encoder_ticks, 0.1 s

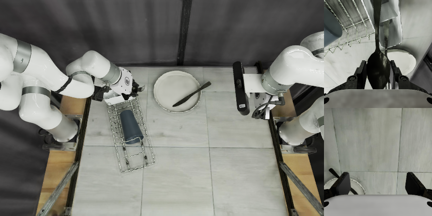R joints 0 -39 0 40 -4 79 0, 20 -264 287, 4 -4 -100, -100 0 -4, 89. L joints 11 -26 17 12 4 11 -152, 157 203 141, 11 -42 -90, 99 -2 13, 40. Camera -310 73 984, 41 0 -91, 1 -100 0
2046,1605,2047,2499,2006,2944,2049,89,2174,1751,2245,2181,2098,2179,317,40

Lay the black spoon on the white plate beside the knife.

2046,1605,2047,2499,2006,2944,2049,89,2179,1728,2214,2224,2097,2241,293,0
